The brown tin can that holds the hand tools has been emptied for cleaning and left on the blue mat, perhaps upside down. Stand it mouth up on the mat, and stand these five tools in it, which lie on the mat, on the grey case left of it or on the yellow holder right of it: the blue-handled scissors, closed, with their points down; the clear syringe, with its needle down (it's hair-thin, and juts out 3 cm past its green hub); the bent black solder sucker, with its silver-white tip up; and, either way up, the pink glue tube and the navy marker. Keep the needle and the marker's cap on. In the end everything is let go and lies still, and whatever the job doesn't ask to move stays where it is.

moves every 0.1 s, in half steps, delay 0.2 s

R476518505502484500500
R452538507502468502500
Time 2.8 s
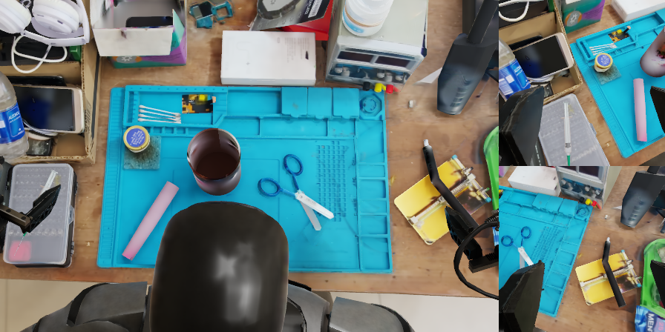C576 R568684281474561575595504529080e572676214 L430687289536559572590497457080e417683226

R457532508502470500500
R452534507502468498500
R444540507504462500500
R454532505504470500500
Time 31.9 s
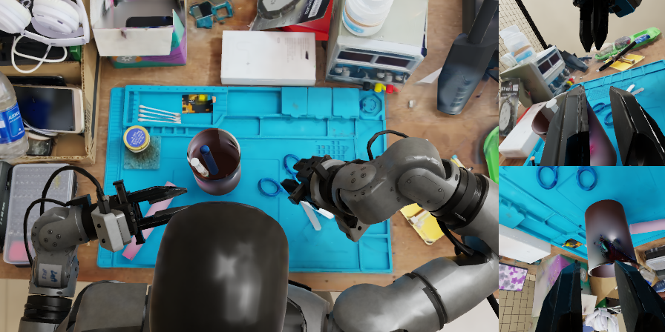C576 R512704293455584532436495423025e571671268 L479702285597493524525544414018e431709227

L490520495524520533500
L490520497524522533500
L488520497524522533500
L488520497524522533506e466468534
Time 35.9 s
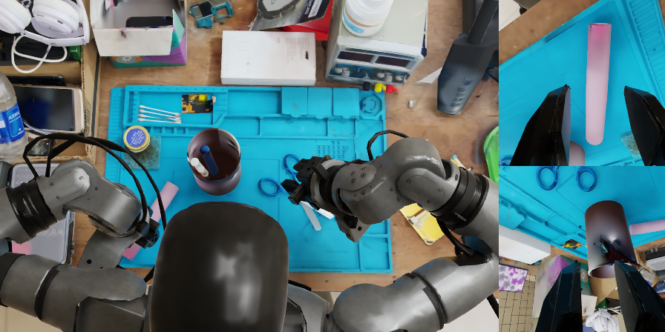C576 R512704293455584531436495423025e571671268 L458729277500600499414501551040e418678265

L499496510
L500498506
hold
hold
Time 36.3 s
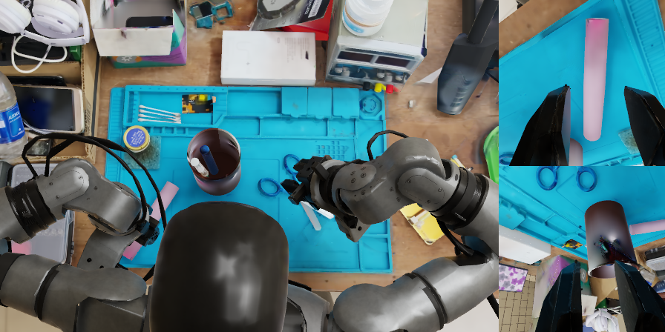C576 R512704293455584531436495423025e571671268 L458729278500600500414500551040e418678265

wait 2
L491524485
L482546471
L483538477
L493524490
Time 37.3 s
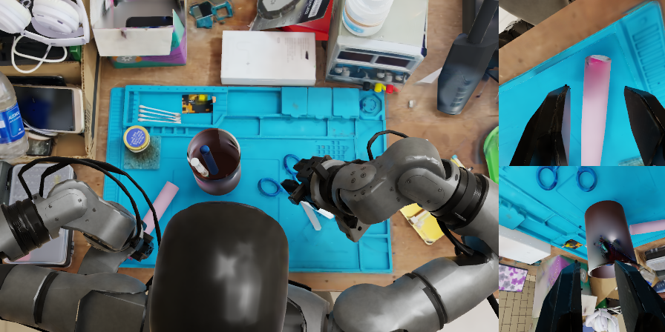C576 R512704293455584531436495423025e571671268 L455736273500600500413500550040e416678260

L500502496498500500460
L500502494498500500476
L500502492498500500489
L500502494498500500489
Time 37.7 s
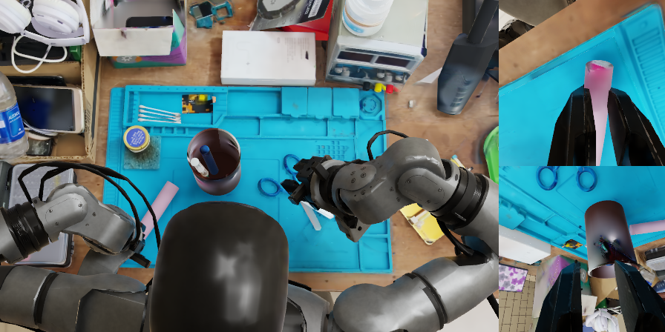C576 R512704293455584531436495423025e571671268 L455737273500600502413499549012e416678259

L500502494498502500489
L502488500
L506474506
L515460517
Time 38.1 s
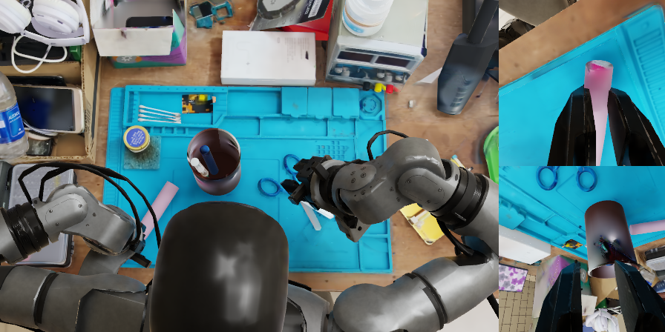C576 R512704293455584531436495423025e571671268 L455737273500600502413499549012e416678259

L519456525
L515472515494498498490
L506490498492498500490
L500500494
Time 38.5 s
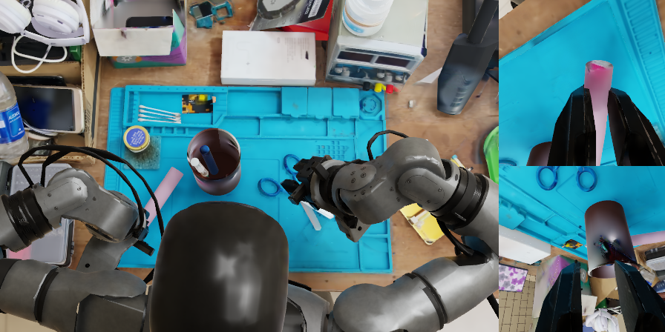C576 R512704293455584531436495423025e571671268 L457731278500600503414499550012e417678262

hold
hold
hold
L505484510490486491490
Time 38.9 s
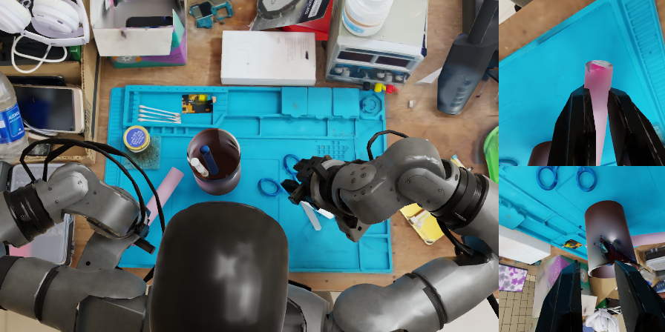C576 R512704293455584531436495423025e571671268 L457730277500600501413499550012e417678264

L509472519483474485490
L513462525477464479490
L517460523475464477490
L519458523475464475490
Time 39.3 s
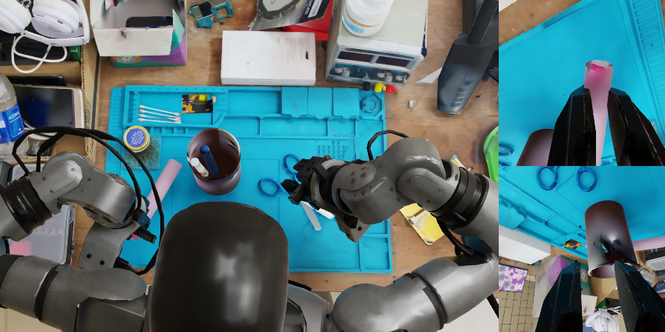C576 R512704293455584531436495423025e571671268 L458727280505600496409507542012e417677264

L521456523475466475490
L523454521475466475490
L525452521478466473490e504482508
L527450522476466473490e504480506
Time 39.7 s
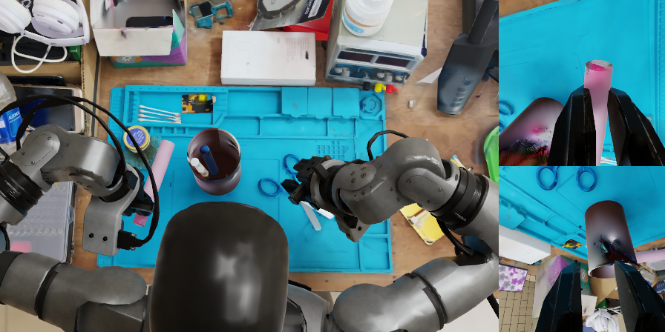C576 R512704293455584531436495423025e571671268 L461720284521596484405524520012e418675266

L525450521476464473490
L525450519474466472490
L523446521476466473490
L525442523476466471490
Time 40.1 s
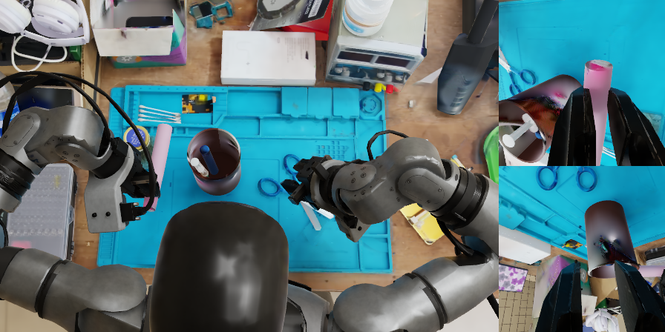C576 R512704293455584531436495423025e571671268 L465713288537590478407538500012e418673267

L527440522476468471490
L529440522476468473490
L531438522474470472490
L531438520472472472490
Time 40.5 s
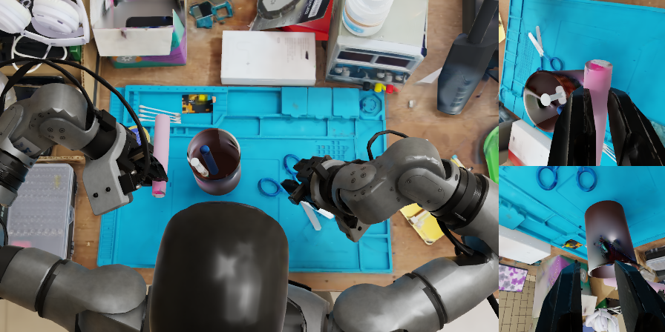C576 R512704293455584531436495423025e571671268 L470703291557578473418550472012e419672267

L533438520470474470490
L533438520470476472490
L533438520468478472490
L529438520468478472490
